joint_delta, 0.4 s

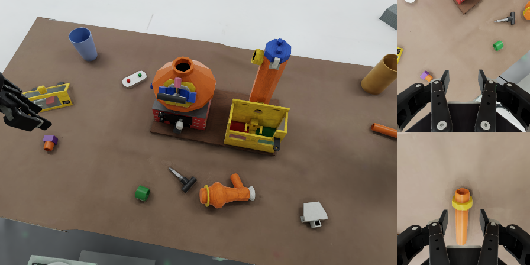R joints -11 27 -15 -94 22 116 67, 625 -621 61, 3 21 -98, -98 20 1, 52. L joints -28 -49 20 -139 4 103 28, 349 382 296, 13 -22 -97, -64 -77 9, 50. Camera 140 4 763, 45 8 -89, 19 -98 1

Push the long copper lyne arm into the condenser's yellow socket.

R510498498494511509515501 L503507502515486484511500
